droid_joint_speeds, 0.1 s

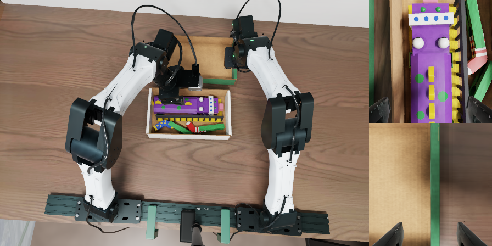R joints 14 134 112 -45 4 11, 535 -135 69, 39 1 -92, 2 -100 0, 45. L joints -20 115 92 -57 24 67, 372 47 120, 0 -44 -90, -100 -3 1, 67. Camera 10 23 925, 31 1 -95, 6 -100 1

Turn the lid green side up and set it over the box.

[0.00, 0.12, 0.02, 0.16, 0.01, 0.02, 0.51, 0.00, 0.00, 0.00, 0.00, 0.00, 0.00, 0.27]
